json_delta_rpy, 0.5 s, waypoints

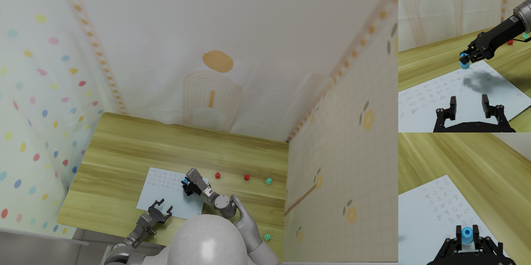R 366 102 83, 48 67 -57, 81 -58 0, 17. L 251 176 79, 82 -52 -25, -54 -84 0, 42. Camera 46 33 1300, 42 3 -91, 10 -99 2

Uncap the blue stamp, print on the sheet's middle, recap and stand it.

{"right": {"position": {"x": -29.4, "y": 36.9, "z": 5.2}, "rotation": {"roll": -0.1, "pitch": 0.0, "yaw": 5.8}, "grip": 0.00}, "left": {"position": {"x": 29.8, "y": 0.7, "z": -3.4}, "rotation": {"roll": 0.0, "pitch": 0.3, "yaw": 1.3}, "grip": 0.61}}
